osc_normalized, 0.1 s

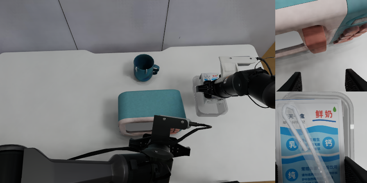R 338 -316 127, 41 -1 -91, -2 -100 1, 60. L 178 -109 113, 47 -16 -87, -24 -97 5, 45. Camera 11 -30 720, 49 -3 -87, -6 -100 0

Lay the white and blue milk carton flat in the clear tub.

[-0.001, 0.001, -0.005, 0.005, 0.008, -0.014, -0.01, 0.000, 0.000, 0.000, 0.000, 0.000, 0.000, 0.12]
